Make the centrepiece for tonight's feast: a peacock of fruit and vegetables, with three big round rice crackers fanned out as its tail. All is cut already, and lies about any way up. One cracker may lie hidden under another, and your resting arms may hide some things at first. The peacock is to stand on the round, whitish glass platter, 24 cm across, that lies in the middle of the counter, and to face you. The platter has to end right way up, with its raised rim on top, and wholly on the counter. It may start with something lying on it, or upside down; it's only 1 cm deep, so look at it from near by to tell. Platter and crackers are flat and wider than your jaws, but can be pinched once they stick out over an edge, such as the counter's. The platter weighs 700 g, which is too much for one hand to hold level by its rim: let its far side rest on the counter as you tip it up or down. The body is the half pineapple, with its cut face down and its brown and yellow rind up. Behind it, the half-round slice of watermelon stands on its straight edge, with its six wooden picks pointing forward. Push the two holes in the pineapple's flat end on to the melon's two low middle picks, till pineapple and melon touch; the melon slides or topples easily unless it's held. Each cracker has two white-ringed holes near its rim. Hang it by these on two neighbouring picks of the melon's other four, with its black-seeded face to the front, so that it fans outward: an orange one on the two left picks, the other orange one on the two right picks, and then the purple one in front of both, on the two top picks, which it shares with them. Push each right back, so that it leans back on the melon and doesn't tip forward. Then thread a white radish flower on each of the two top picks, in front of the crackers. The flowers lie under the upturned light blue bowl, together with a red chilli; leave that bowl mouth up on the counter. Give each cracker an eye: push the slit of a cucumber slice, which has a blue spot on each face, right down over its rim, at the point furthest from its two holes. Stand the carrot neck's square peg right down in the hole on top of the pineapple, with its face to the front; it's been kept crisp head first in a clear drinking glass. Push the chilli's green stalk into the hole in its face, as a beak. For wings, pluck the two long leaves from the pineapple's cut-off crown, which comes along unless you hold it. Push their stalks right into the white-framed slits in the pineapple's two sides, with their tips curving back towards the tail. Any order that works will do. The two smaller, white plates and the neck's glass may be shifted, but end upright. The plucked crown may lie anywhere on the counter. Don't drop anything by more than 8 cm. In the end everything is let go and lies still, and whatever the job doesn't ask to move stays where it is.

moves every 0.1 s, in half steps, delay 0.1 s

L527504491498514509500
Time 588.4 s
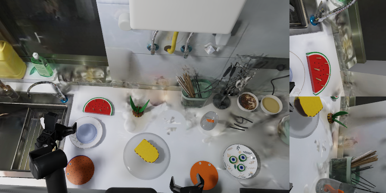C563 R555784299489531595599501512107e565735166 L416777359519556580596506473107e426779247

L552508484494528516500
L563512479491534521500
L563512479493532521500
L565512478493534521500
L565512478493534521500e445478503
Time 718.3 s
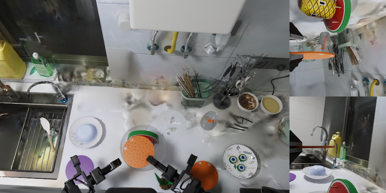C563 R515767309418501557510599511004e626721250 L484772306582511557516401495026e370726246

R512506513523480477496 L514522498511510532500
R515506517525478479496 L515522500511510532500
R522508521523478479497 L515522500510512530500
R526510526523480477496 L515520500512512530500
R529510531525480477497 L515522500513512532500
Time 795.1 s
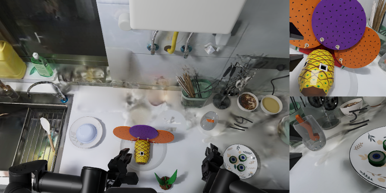C563 R591787327517560578452574454021e629709240 L492793323541542581536574443026e392747278

hold
R516506491489512505500 L475502515486498504520
R531510483478522510500 L448502529473494507520
R525496501489514505500 L455488533485494504513
R525496501489514505508 L457488532486494502524
R532504487479520508508 L444500530472494505521
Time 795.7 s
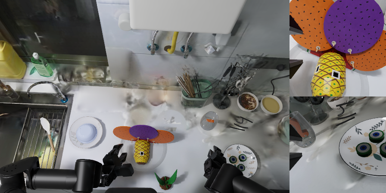C563 R595789324522570568442565451022e629708240 L484795326537556574535565433049e388741278

R525496500489514505505 L455490533485494504514
R523498502489514507505 L456488535485492504523
R530506488480522510500 L444502530472492505521
R525498500487516506500 L454492537485492506514e486480495
R523498502487514506505 L453492533483494507524e491484496
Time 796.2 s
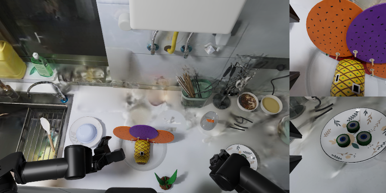C563 R602791320527582551430553451031e629707242 L472795333531573562536551422085e382732277

R530506488480520510505 L446500529472494505521
R524500498487516506500 L453494533485492504514
R524500498487516506505 L453492533485492504500
R528504490480520510505 L442500530472492505500
R526500497487514506500 L453492533483492505500
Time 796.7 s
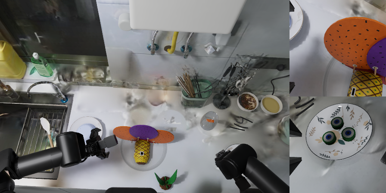C563 R608793317527591532420540455037e628708245 L460796338525586545538534414107e381728278

R524500498487516506500 L455494533483494505500
R528506488480522510500 L444500532472494505500
R524502498487516506500 L455496531483494507500
R524502496487514506500 L456496529483494507500
R528504490480520510500 L446500529472494505500
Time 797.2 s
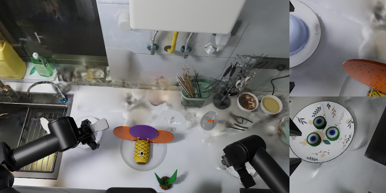C563 R615794314525596514412528463039e628710250 L448796345519594528541519411107e382722282

R524502496485516506500 L456496529483492505500
R522502496487516506500 L456498529483492507500
R526506489482520509500 L447502527472494505500
R523504494485516506500 L453498527481494507500
R523504492483518507500 L479498514495498503500
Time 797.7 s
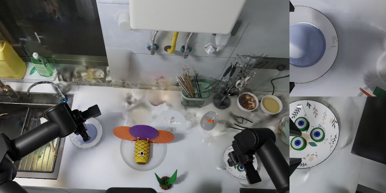C563 R621795311519598495405517474039e626712256 L436796351514599508546501411107e385718288

R531506485478522510500 L497500503
R540502487477522508500
R535498493481520505500 L497500503
R528498495485516504500 L497500503
R518498497492508500500
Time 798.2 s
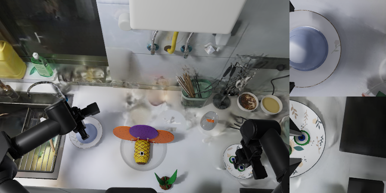C563 R628797307507596474401504490039e622706266 L435796352513599506546500411107e386717289

R514500496494506500500 Le501486502
R513500494492508502500 Le501486504
R515500494492508502500 L496498501
R514500496492506502500
R512500497492506502500e483486528
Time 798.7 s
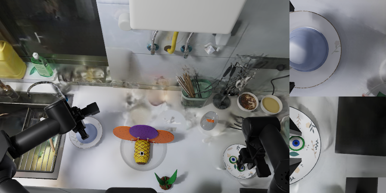C563 R631798305503595467400502497039e620704272 L434796352513599506546500411107e386715289

R512500497492508502500e483484529
R515498496494506500500
R510498497
hold
hold
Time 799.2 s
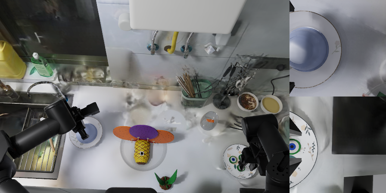C563 R633798304500593463400500501039e617703276 L434796352513599506546500411107e386715289

hold
R501516504
R501530504
R501534498496500499500
R501524496e485502523
R499520498e486496518
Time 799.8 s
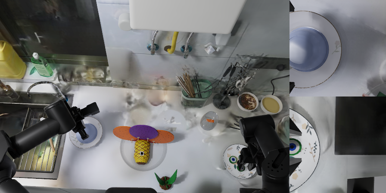C563 R633803305499593462400500501039e615705278 L434796352513599506546500411107e386715289

R508514498
R504514499
R499516498
R499516498
R500516500e491498513
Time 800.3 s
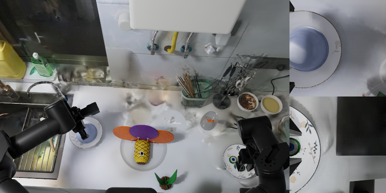C563 R633807305500592462400500501039e613705281 L434796352513599506546500411107e386715289

R500510500e489492513
R506500498
R504498499
hold
hold
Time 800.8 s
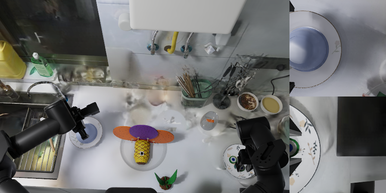C563 R633809305500592461400500501039e612705283 L434796352513599506546500411107e386715289

R498502501
R496504501
R498502501500500500460
R500502500500500500460
R500500500500500500466
R500500500500500500466
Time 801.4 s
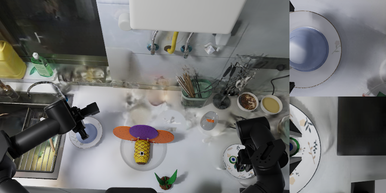C563 R633809305500592462400500501035e612704282 L434796352513599506546500411107e386715289

R500500500500500500466
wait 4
R494454502501502502490
R488408503502504501490
R462426514510510506490
R435464520514516513490
R432478516512518513490e511472478
R434482516511520511490e511470478
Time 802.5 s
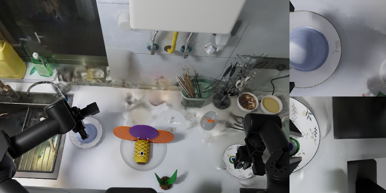C563 R623796306491594467401494510035e617697276 L434796352513599506546500411107e386715289

R439484510511518509490
R436488509511518511490
R434488510511520511490
R432488510511520511490
R432488510511518511490
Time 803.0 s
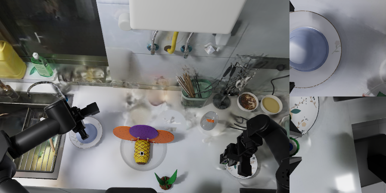C563 R605792310476595480405482527035e621693268 L434796352513599506546500411107e386715289

R430488511512518513490
R430488509512518513490
R430488509512518513490
R426486512512520513490
R426486512512520513490
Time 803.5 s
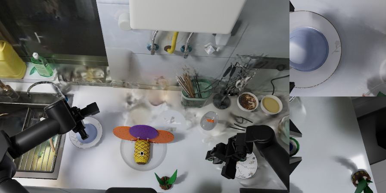C563 R587789314464593496414469541035e626696256 L434796352513599506546500411107e386715289

R426486510510518514490
R426486510510518514490
R426488510511518511490e507538459
R426486510512518513490
R425486508512518513490
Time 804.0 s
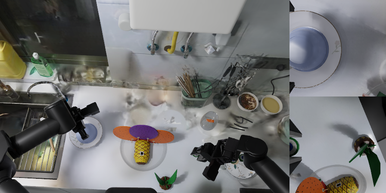C563 R569786317455588513427455552035e629703246 L434796352513599506546500411107e386715289

R425488508512518513490
R425486508512518513490
R427488505510518514490
R424490504510516514490
R430492502509516512490
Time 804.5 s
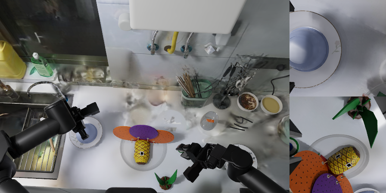C563 R551782322449580532444441558035e629706243 L434796352513599506546500411107e386715289

R430494500508516514490
R426494501509516516490
R434496499508514512490
R434494499508514512490e483498560
R428492503510516516490e478508570
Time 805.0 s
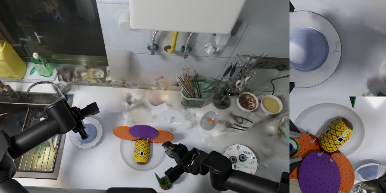C563 R534780325446569549463429559035e626701256 L434796352513599506546500411107e386715289

R434494499509512516490
R433494497507512517490
R431490506510516520490
R438492500509510516490
R440494500509512518490
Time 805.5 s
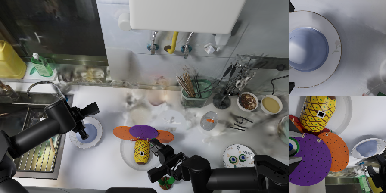C563 R518777327445554564484419556035e618706273 L434796352513599506546500411107e386715289

R431490506512518522490
R446494498507510517490
R448494500507510519490
R451494509512518522490
R459498501507510517490
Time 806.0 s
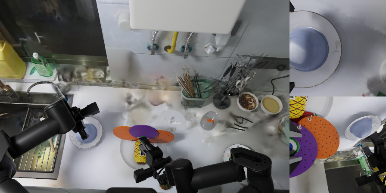C563 R505774330447538576506412547035e608719284 L434796352513599506546500411107e386715289

R467500501505512517490
R469494506510518520490
R469500500507512517490
R475502500507514517490
R480498503510516520490
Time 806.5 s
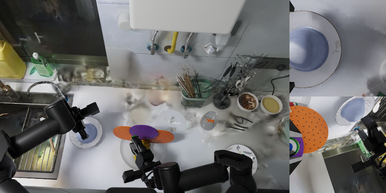C563 R497773331452523585525411538035e599736286 L434796352513599506546500411107e386715289

R479502499507512517490
R486502502510516520490
R486498502513522525490e464568468
R489506497511522526490
R489506497512522528490
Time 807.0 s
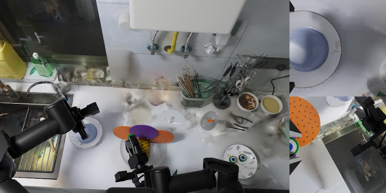C563 R493771332464504593548415522035e591750281 L434796352513599506546500411107e386715289

R492506500514522527490
R492504500514522527490
R496506499506514515490e473540462
R498506499e491522473
R502504499
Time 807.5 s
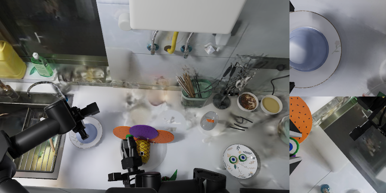C563 R491771332480488597566425504035e582762274 L434796352513599506546500411107e386715289

hold
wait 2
R472502510
R444504521
R436502525500502500490
R439502529e431522496
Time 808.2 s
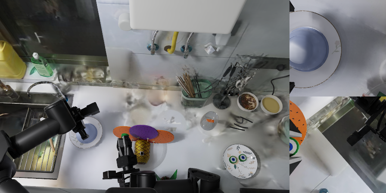C563 R484772334481489598566425505035e575765274 L434796352513599506546500411107e386715289

R441502528500502500490e433522491
R451508519
R465504516498504501490
R474504519
R479504520
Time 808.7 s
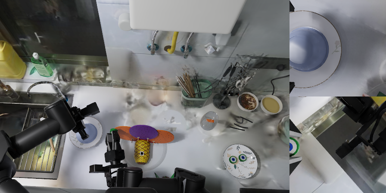C563 R472773340482489598566425504035e562768274 L434796352513599506546500411107e386715289

R485504521
R490500515
R497502513
R500502515
R502502516
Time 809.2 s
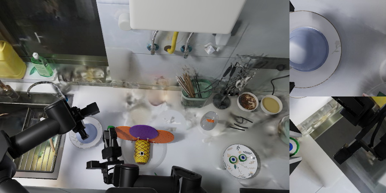C563 R469774344483490598566425504035e558767275 L434796352513599506546500411107e386715289

R505502517
R504502515
R505502511
R503500505
R501500504
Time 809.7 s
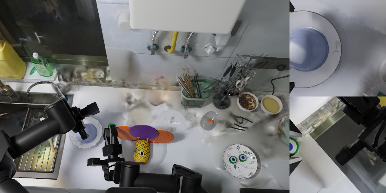C563 R469775347483490598566425504035e558767276 L434796352513599506546500411107e386715289

hold
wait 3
R502500501
R506502500
R508504500
R508504498
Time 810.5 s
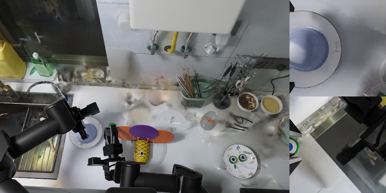C563 R470775347483490598566425503035e558766277 L434796352513599506546500411107e386715289

R505504497
R505506497
R503506497
R501504498
R501502496
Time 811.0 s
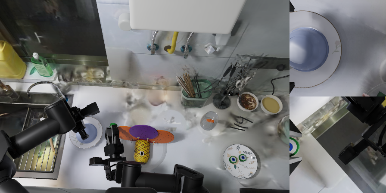C563 R471775347483490598566425503035e560767276 L434796352513599506546500411107e386715289

R501502496
R501502498
R501504498
R501504498
R501504498
R501504498
R501502498
R499502498
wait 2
R505506497
R511510495
R515512494
R507506496
